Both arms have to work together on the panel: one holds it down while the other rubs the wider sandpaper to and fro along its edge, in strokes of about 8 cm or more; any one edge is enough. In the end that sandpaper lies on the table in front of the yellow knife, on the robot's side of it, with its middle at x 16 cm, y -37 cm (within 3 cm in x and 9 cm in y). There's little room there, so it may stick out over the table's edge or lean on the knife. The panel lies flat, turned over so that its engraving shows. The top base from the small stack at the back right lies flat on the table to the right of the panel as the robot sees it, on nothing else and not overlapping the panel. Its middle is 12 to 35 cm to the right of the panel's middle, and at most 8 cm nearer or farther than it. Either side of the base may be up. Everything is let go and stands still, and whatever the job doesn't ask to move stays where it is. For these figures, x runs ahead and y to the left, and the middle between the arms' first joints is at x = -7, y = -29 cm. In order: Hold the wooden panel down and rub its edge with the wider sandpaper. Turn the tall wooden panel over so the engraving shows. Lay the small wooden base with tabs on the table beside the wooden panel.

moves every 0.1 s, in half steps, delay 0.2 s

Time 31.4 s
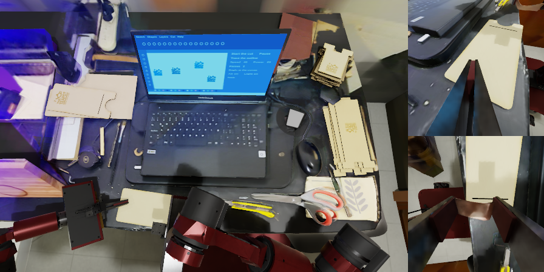C574 R471667234475597503513500599046e557632214 L435675249578557526531501405000e321590195

R497506500
R497506500
R497506500
R497504500
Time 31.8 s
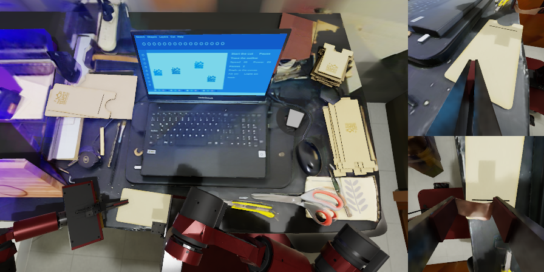C574 R471669234475597503513500599046e557632214 L435675249578557526531501405000e321590195

R497504500
R497506500
R497506503
R496506502
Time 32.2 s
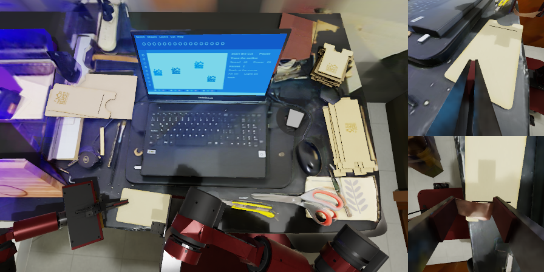C574 R470670234475597503513500599046e557632214 L435675249578557526531501405000e321590195

R497506500
R500506500
R500506500
R499506501
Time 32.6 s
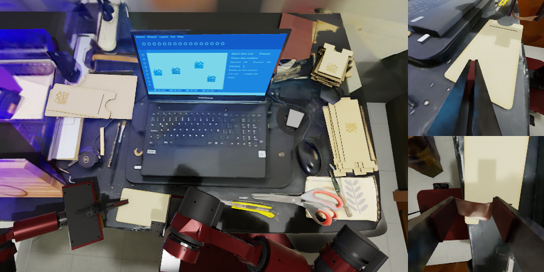C574 R469671234475597503513500599046e556632214 L435675249578557526531501405000e321590195

R499506501
R500504500
R500506500
R500508500
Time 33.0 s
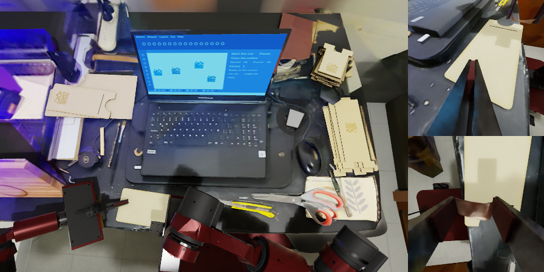C574 R469672234475597503513500599046e556633213 L435675249578557526531501405000e321590195

R500508500
R500506500
hold
R500504500
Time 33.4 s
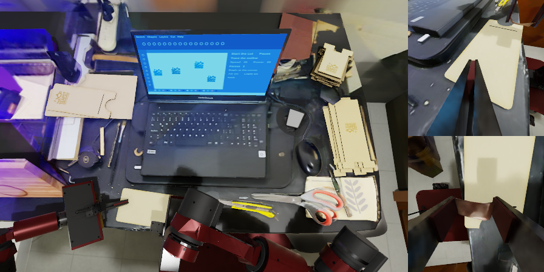C574 R469673234475597503513500599046e557633213 L435675249578557526531501405000e321590195

R500504500
R501504501
R501504501
R501504499
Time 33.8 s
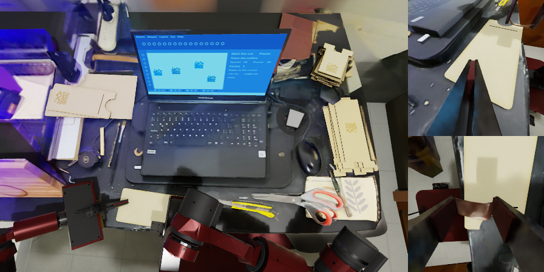C574 R469674234475597503513500599046e557633213 L435675249578557526531501405000e321590195

R500504500
hold
R500504500
R500500500
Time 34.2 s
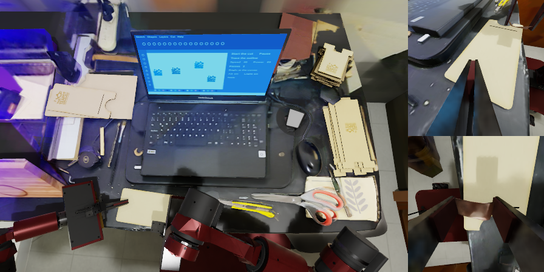C574 R469675234475597503513500599046e557633213 L435675249578557526531501405000e321590195

R500500500
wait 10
R496500502
R493498502
R482498502
R473500502
R473498502
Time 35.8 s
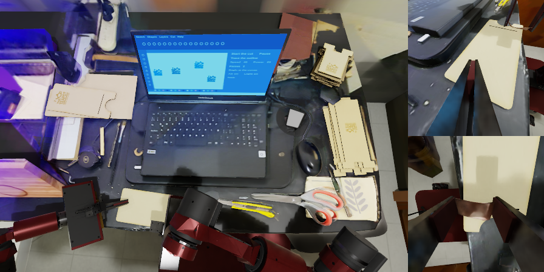C574 R468675234475597503513500599046e556633213 L435675249578557526531501405000e321590195

R472498504
R472500504
R472498504
R473498502
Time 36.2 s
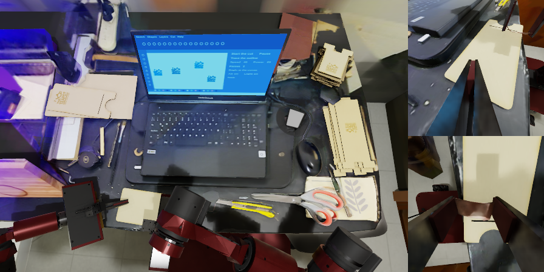C574 R462675235475597503513500599046e552629213 L435675249578557526531501405000e321590195

R482498502
R483498503
R480500503
R480498501
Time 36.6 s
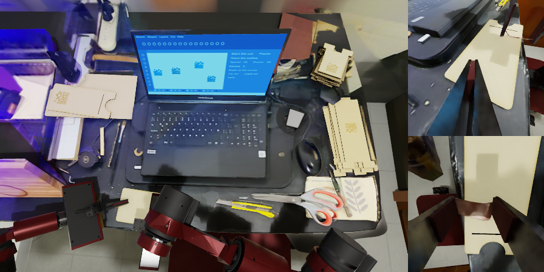C574 R457675235475597503513500599046e548626212 L435675249578557526531501405000e321590195

R483498501
R484498502
R484498502
R487500502
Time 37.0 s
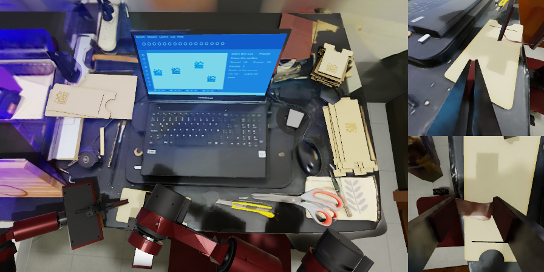C574 R453675236475597503513500599046e545623212 L435675249578557526531501405000e321590195

R489500500
R490498502
R490498502
R490500502
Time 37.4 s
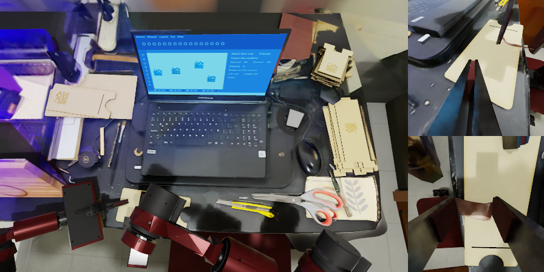C574 R451675236475597503513500599046e543620212 L435675249578557526531501405000e321590195

R493500502
R493498502
R492498500
R492500500
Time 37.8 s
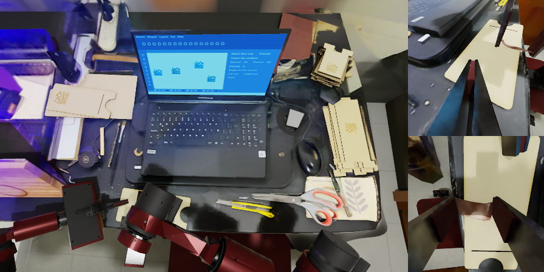C574 R449675237475597503513500599046e541619212 L435675249578557526531501405000e321590195

R493500502
R493498502
R493498502
R492500500
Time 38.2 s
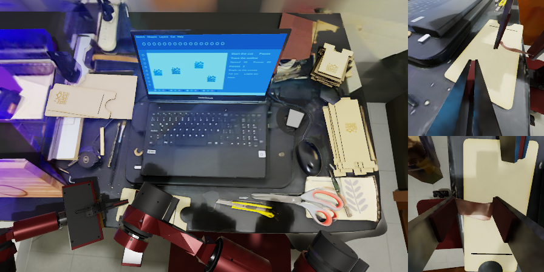C574 R448675237475597503513500599046e540617212 L435675249578557526531501405000e321590195

R493500499
R494498500
hold
hold
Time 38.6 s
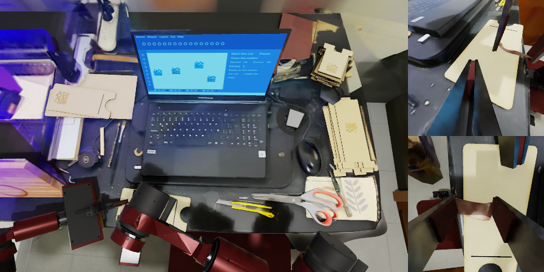C574 R446675237475597503513500599046e539616212 L435675249578557526531501405000e321590195

hold
hold
R506500500
R510502498
R520502497
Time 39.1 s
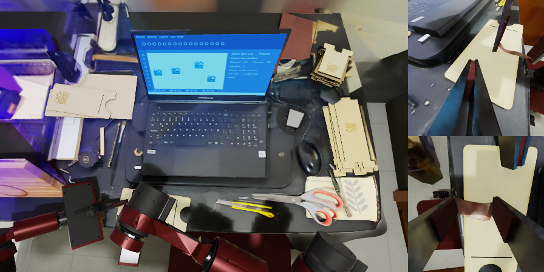C574 R446675237475597503513500599046e539616212 L435675249578557526531501405000e321590195

R527502498
R528502499
R528502496
R528502496
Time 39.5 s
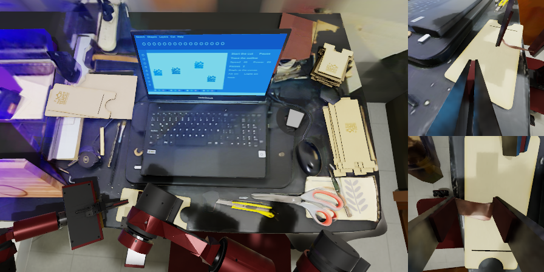C574 R450675236475597503513500599046e542620212 L435675249578557526531501405000e321590195

R527502498
R527502498
R524502498
R525502496
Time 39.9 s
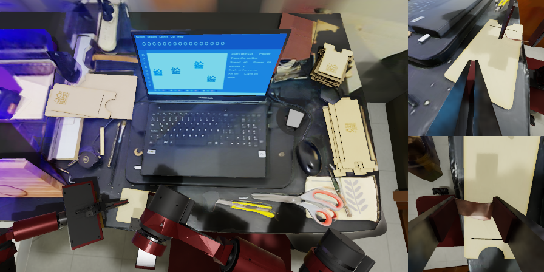C574 R456675236475597503513500599046e547625212 L435675249578557526531501405000e321590195

R527502498
R528502499
R528500496
R528502496
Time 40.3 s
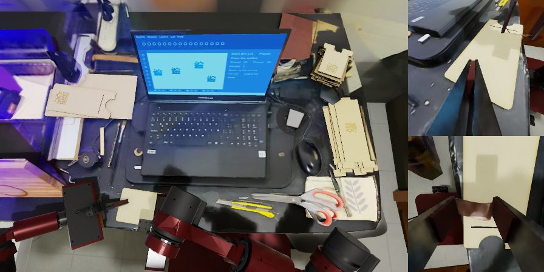C574 R461675235475597504513500599046e551628212 L435675249578557526531501405000e321590195

R530504498
R530502498
R518502498
R511500500
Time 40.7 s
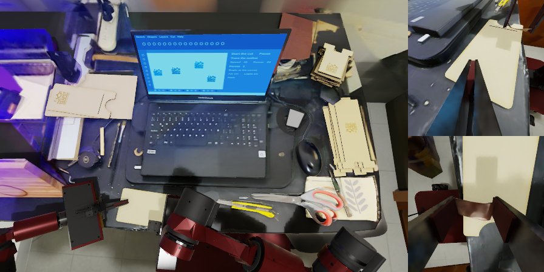C574 R467675234475597504512500599046e556633213 L435675249578557526531501405000e321590195

R510500498
R503500500
R493500502
R483500503
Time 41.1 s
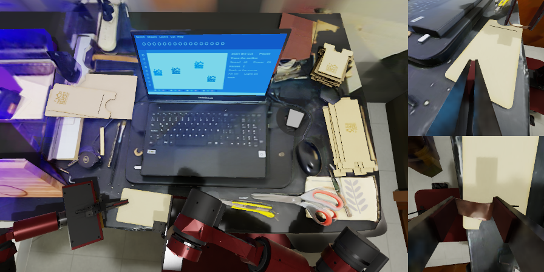C574 R470675234475597504513500599046e558634213 L435675249578557526531501405000e321590195

R475500504
R473500502
R470498502
R472498504
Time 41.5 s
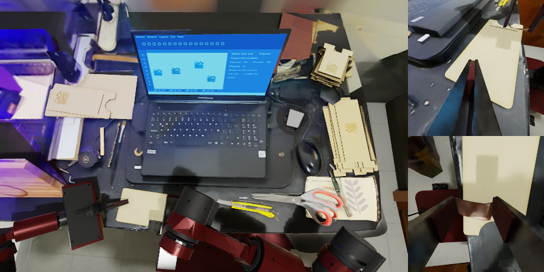C574 R466675234475597503513500599046e555632213 L435675249578557526531501405000e321590195

R473498502
R472500504
R480500503
R479498502
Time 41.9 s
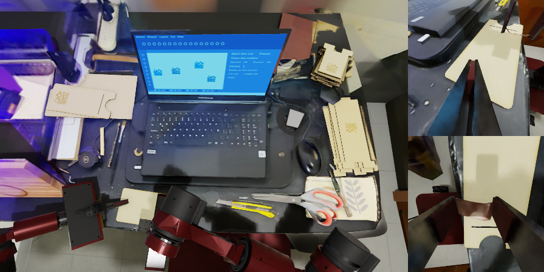C574 R460675235475597503513500599046e550628212 L435675249578557526531501405000e321590195

R475498504
R473498502
R473500502
R472500504
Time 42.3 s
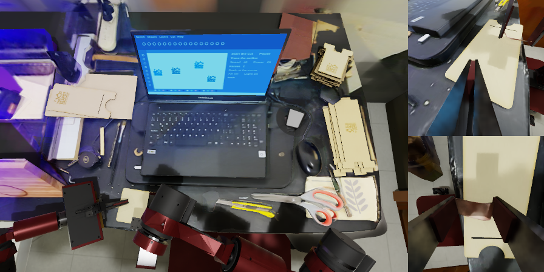C574 R455675236475597503513500599046e546624212 L435675249578557526531501405000e321590195

R472498504
R472498504
R479498502
R497498500
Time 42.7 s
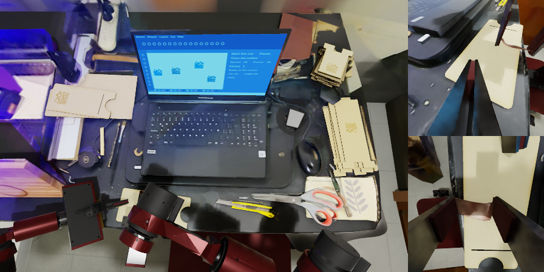C574 R450675237475597503513500599046e542620212 L435675249578557526531501405000e321590195

R510500498
R518502498
R525502496
R528502496
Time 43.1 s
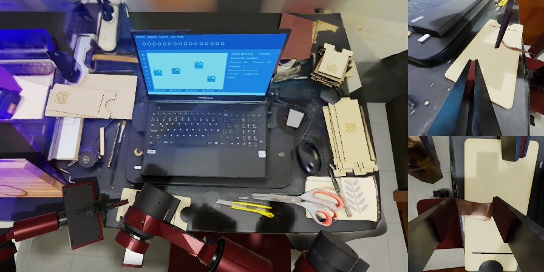C574 R449675236475597503513500599046e541619212 L435675249578557526531501405000e321590195

R530502498
R528502499
R527502498
R524502498
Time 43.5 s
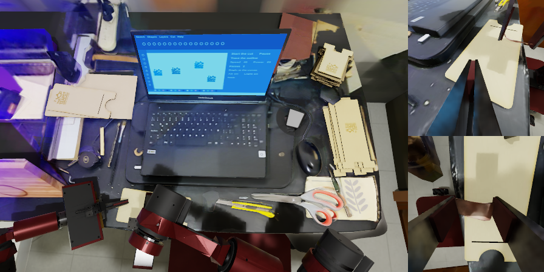C574 R455675236475597503513500599046e546624212 L435675249578557526531501405000e321590195

R524502498
R527502498
R528502496
R528502496
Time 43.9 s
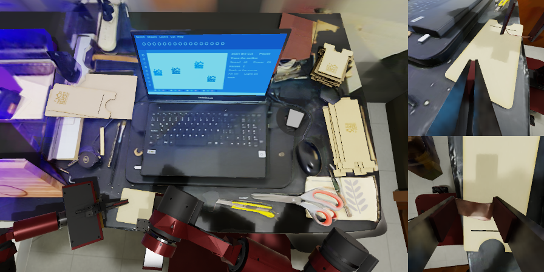C574 R460675235475597503513500599046e550628212 L435675249578557526531501405000e321590195

R528502496
R530502498
R530502498
R518500498
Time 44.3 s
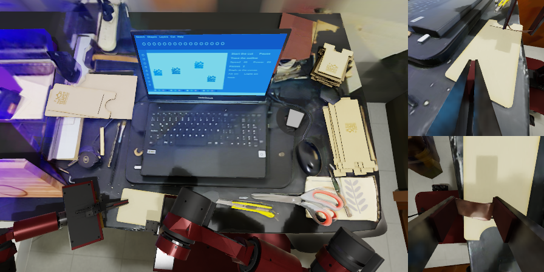C574 R466675234475597503513500599046e555632212 L435675249578557526531501405000e321590195

R510500498
R508500500
R503500500
R494500500
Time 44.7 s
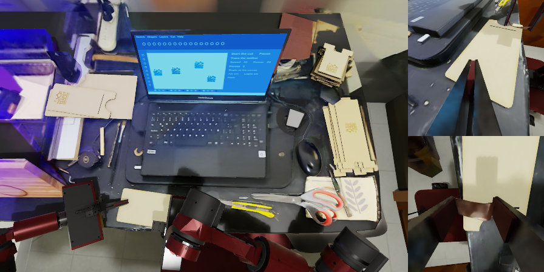C574 R470675234475597503513500599046e557634213 L435675249578557526531501405000e321590195

R483500503
R475500504
R473498502
R472498504
